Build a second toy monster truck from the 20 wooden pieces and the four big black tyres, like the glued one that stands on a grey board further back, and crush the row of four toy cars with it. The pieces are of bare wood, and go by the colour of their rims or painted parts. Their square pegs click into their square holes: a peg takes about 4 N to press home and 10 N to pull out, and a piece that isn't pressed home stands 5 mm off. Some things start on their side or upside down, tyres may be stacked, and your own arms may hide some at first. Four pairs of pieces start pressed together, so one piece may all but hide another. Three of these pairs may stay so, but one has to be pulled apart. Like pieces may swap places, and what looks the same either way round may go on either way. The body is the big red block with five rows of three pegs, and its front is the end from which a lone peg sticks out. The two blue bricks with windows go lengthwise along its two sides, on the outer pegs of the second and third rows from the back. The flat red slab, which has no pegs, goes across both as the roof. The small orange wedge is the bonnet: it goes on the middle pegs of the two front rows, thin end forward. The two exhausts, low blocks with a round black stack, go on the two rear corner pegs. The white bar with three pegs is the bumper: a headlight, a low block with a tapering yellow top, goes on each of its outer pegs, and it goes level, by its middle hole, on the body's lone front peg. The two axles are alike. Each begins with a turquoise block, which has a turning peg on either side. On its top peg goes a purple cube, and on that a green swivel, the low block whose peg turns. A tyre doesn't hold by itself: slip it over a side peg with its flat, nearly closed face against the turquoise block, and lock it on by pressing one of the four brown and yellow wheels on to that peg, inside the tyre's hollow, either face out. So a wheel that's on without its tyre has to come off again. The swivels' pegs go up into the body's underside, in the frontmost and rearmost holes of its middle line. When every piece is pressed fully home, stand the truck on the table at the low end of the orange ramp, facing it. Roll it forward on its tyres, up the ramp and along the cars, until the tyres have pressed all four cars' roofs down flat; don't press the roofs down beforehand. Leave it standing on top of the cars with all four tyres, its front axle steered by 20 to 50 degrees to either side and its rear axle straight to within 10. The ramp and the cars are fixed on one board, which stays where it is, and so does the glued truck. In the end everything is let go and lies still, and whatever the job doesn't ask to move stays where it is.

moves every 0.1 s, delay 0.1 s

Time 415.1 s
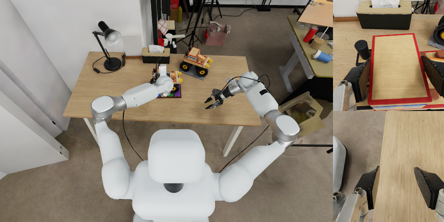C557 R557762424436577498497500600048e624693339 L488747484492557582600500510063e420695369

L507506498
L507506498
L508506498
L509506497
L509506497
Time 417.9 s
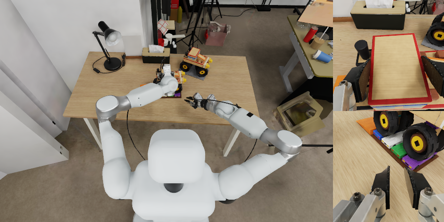C557 R524768443437546562565487575020e630710330 L494747484492557582600500510063e425696371

R453509509507519511491
R454510511507520512500
R457510509506517511500
R463510508505515509500
R469508512505516508492e455545518
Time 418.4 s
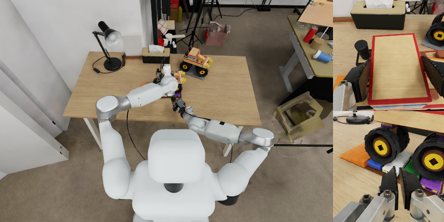C557 R502771450457525587589494546009e614729344 L494747484492557582600500510063e425696371

R468508511505515508492e449546515
R482507506502509506500
R496505502500503502500
R506500504
R502499501
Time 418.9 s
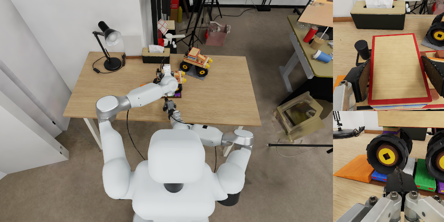C557 R492774453470517594595500530000e598743350 L494747484492557582600500510063e425696371

hold
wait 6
R497503503499503500500
R495505506499506499500
R486509511498512499500
R484513516498517500500
